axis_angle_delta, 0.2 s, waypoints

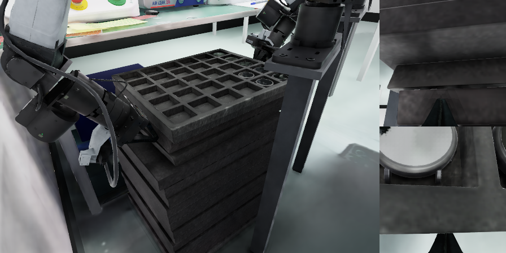R 216 -69 -169, 31 58 -75, 93 -33 13, 0. L 227 419 -162, -26 -57 -78, 91 -41 -1, 0. Camera -77 675 127, 51 -65 -56, -80 -60 -3

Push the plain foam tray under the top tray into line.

right position: 0.3 0.1 0.1; rotation: -0.03 -0.95 0.31 1.0
left position: 0.1 0.1 -0.2; rotation: 0.77 -0.42 -0.49 0.5
